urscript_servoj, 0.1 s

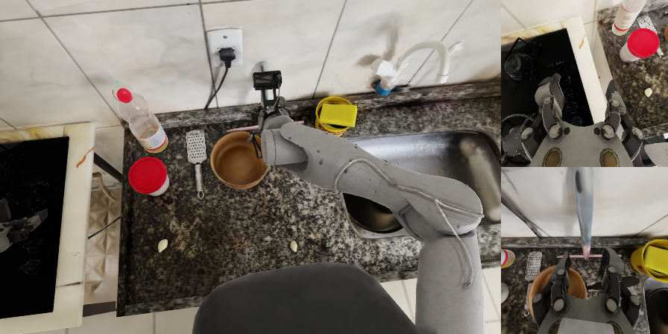R joints -175 66 175 -81 9 56 21, 649 -82 176, 81 3 -58, 1 -100 -3, 57. L joints 62 29 -39 -103 -10 -23 -4, 409 524 211, 74 -19 -65, -25 -97 0, 78. Camera 185 21 908, 36 -4 -93, -12 -99 0
servoj([-3.0597, 1.1539, 3.0585, -1.4067, 0.1621, 0.9778, 0.3737]) # right
rq_move(134) # right
servoj([1.0840, 0.5000, -0.6754, -1.7965, -0.1693, -0.4057, -0.0743]) # left
rq_move(90) # left

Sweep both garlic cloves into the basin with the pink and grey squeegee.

servoj([-3.0588, 1.2116, 3.0348, -1.2705, 0.1808, 0.8966, 0.3542]) # right
rq_move(133) # right
rq_move(89) # left
